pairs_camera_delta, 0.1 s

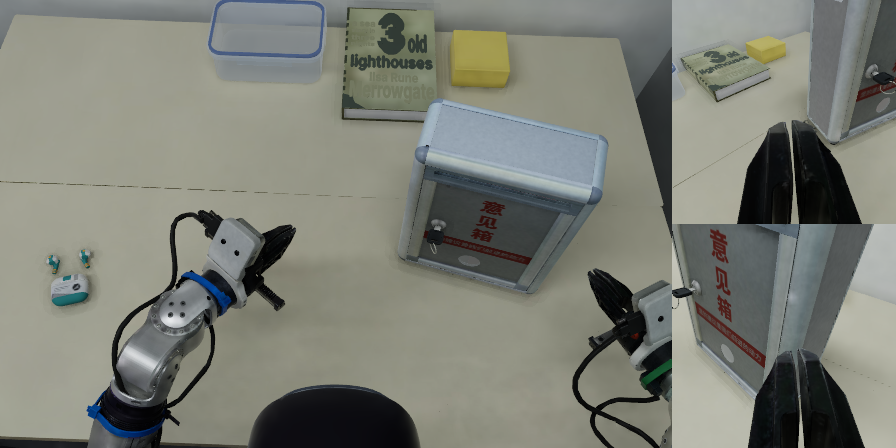R 311 65 732, -38 -68 62, 90 -43 8, 0. L -60 11 758, 64 -55 53, 75 61 -27, 0. Camera 870, 0 -48 -88

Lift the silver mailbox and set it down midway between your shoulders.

R: position x=+5 y=-10 z=-11 rotation rx=+2.4 ry=-0.3 rz=+3.6 | L: position x=+37 y=-17 z=-1 rotation rx=+2.1 ry=+2.5 rz=+2.6
